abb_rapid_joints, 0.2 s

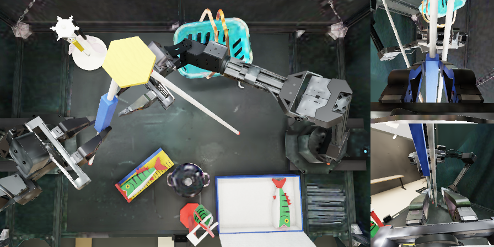R joints -27 33 -22 103 71 -107, 90 140 342, -66 73 16, 74 67 2, 29. L joints -34 -35 29 67 76 -77, 37 163 399, 60 -72 -35, 76 65 -2, 20. Camera -1 3 888, 9 -1 -100, 0 -100 1
T_ROB_R: MoveAbsJ [-26.5,33.4,-21.6,102.6,71.0,-107.0], vmax, fine, tool0;
T_ROB_R: g_MoveTo 29.1;
T_ROB_L: MoveAbsJ [-33.7,-34.9,28.6,67.1,75.8,-77.4], vmax, fine, tool0;
T_ROB_L: g_MoveTo 20.3;

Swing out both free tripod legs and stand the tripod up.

T_ROB_R: MoveAbsJ [-26.1,32.9,-21.1,103.0,70.3,-107.2], vmax, fine, tool0;
T_ROB_R: g_MoveTo 29.7;
T_ROB_L: g_MoveTo 0.0;
